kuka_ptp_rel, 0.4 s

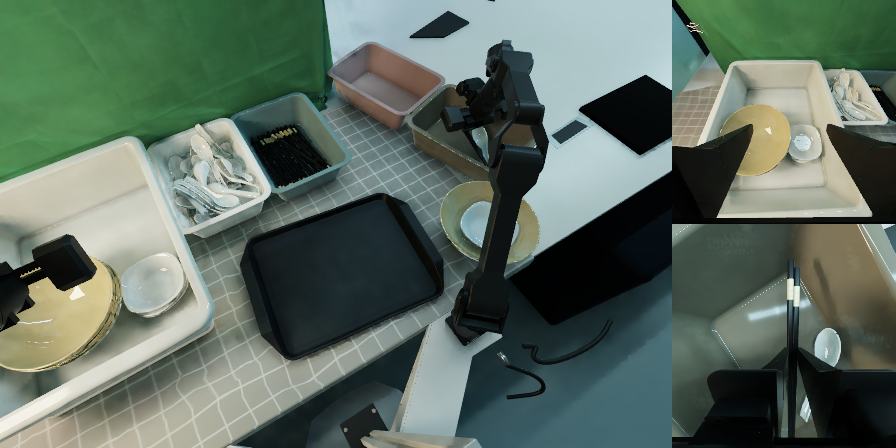R joints -41 140 131 -66 -6 -26, 416 -639 65, 25 -8 -96, -24 -97 2, 8. L joints 1 71 82 -51 1 -1, 347 307 304, 76 -1 -65, 1 -100 2, 86. Camera -27 27 745, 44 -25 -86, -49 -87 0

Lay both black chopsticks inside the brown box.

R: PTP_REL {A1 0.07, A2 2.79, A3 0.26, A4 0.58, A5 0.11, A6 0.06}
R: GRIP(0.0)
